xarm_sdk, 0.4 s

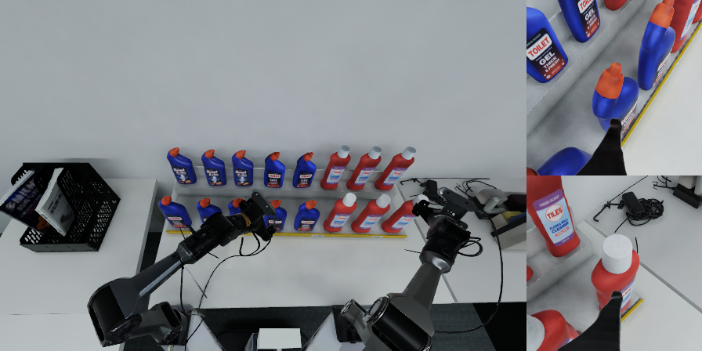R 258 -549 325, 55 -56 -62, -70 -71 1, 78. L 270 -11 292, 52 -56 -65, -80 -59 -13, 79. Camera -71 30 947, 62 -4 -79, -2 -100 3
right.set_servo_cartesian([258.5, -549.1, 325.3, 179.1, -51.7, -44.0])
right.set_gripper_position(659)
left.set_servo_cartesian([270.3, -10.5, 291.8, -168.4, -48.6, -62.2])
left.set_gripper_position(666)

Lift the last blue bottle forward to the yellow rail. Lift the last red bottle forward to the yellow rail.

right.set_servo_cartesian([258.2, -549.0, 323.4, 178.6, -51.2, -43.6])
right.set_gripper_position(666)
left.set_servo_cartesian([269.8, -10.4, 290.2, -168.7, -48.3, -62.0])
left.set_gripper_position(672)
